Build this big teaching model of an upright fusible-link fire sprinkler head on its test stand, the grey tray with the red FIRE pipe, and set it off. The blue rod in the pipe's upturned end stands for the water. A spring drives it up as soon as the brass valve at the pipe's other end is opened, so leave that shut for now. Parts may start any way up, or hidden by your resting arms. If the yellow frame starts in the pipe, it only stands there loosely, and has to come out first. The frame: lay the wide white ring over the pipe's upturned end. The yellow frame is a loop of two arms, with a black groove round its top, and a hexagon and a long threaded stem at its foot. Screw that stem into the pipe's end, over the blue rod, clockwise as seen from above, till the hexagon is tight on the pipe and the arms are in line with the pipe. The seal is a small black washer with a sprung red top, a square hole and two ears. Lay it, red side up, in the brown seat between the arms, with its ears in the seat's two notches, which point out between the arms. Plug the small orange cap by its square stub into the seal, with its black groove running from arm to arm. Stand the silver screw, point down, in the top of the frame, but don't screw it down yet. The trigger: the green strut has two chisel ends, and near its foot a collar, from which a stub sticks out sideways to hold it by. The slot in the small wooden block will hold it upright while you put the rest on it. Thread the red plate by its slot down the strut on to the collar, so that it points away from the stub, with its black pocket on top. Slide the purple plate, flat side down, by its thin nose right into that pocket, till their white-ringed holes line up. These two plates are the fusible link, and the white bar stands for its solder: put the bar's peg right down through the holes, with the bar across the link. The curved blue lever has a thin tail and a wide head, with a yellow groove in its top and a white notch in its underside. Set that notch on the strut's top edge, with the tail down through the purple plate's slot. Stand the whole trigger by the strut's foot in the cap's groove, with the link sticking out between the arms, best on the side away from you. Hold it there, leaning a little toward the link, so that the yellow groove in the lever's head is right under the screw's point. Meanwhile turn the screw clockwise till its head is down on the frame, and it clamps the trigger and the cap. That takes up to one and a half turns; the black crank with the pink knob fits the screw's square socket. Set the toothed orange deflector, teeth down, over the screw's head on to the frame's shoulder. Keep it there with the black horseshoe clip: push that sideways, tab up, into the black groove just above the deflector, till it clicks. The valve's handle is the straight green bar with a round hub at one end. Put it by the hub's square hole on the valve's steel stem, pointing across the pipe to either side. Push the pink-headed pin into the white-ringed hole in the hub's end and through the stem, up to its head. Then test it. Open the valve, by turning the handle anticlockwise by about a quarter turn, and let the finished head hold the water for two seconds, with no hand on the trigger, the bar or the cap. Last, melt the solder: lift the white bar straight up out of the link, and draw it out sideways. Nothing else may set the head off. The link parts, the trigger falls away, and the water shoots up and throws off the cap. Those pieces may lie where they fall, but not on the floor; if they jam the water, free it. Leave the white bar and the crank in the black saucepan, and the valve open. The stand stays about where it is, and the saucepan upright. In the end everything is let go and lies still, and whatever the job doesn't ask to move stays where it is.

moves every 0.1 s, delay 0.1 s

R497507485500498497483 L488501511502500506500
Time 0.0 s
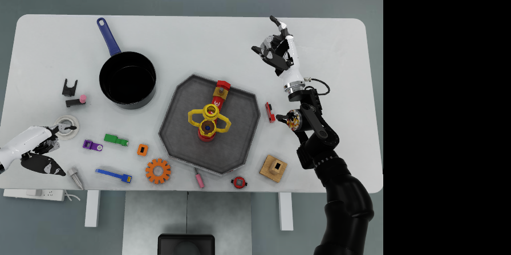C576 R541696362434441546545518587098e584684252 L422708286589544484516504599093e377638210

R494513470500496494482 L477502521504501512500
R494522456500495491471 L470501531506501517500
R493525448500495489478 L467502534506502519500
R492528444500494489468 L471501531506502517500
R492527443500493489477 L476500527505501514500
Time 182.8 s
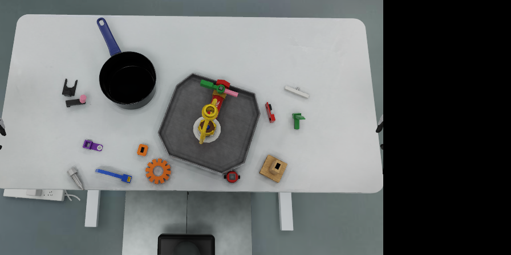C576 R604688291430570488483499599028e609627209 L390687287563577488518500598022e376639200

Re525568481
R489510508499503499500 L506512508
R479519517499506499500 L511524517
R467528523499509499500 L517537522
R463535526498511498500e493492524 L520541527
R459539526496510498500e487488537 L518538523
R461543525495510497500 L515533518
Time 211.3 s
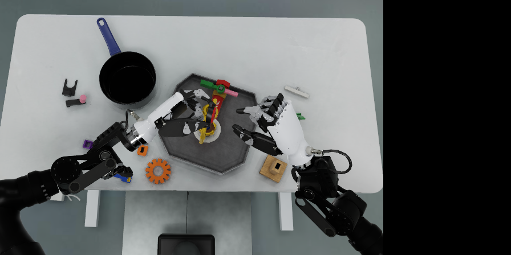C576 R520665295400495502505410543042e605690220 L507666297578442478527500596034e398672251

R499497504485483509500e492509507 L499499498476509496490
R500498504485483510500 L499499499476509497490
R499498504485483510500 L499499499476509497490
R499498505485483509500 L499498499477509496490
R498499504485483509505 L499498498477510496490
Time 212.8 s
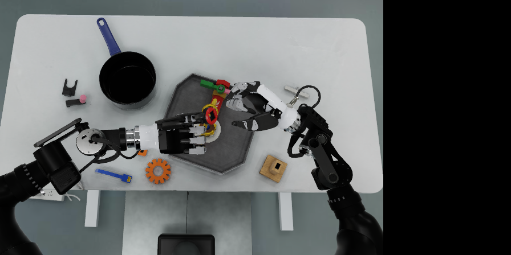C576 R516664299434441454474460588044e592697235 L507666296564432536569571511034e397669251

R494500498 L500499500491503498490
L500500500496501499490e501494502
Le500493502
hold
hold
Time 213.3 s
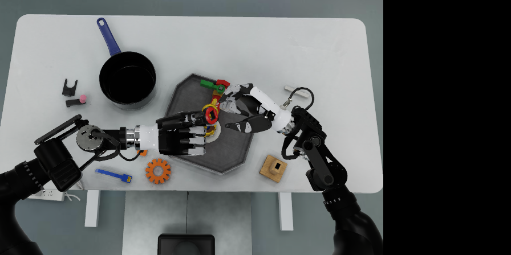C576 R513664298434441453473460588044e591698235 L507665296564435540571570502034e397668251

hold
hold
R494501500501498500500
R488502500503496499500
R487501499503496499500
R490499499
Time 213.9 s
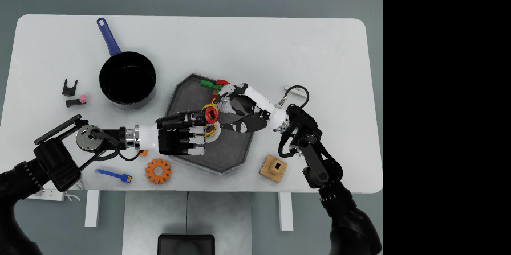C576 R510665298435442450471459586044e589698237 L507665296564434540571570502034e397668251

R492499498
R492500498e492508498
R495500498e493508498
hold
hold
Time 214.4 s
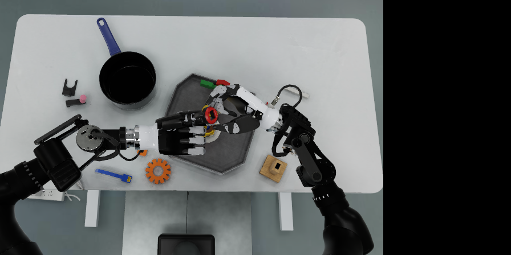C576 R507665297436442449470458586044e586700237 L507666296564434540571570502034e397668251

hold
R500500500500500500460
R500500500500500500460
R500500500500500500470
R500500500500500500470
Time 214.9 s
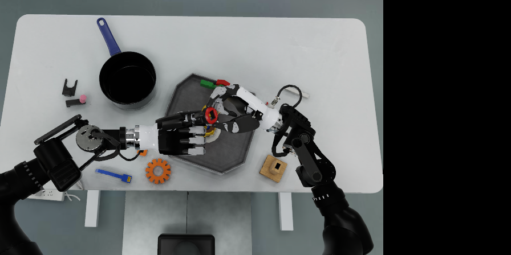C576 R507665297436442449470458586035e586700237 L507666296564435540571570502034e397668251

R500500500500500500470
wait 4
L500500500500500500518
L500500500500500500518
L500500500500500500514
hold
hold
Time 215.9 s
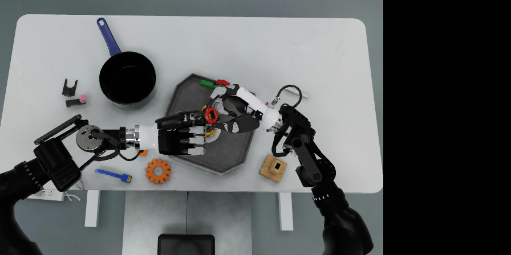C576 R507665297436442449470458586035e586700237 L507666296564435540571570502043e397668251

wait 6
L494506500
L487513500
L479524500
L474529501
L483520502
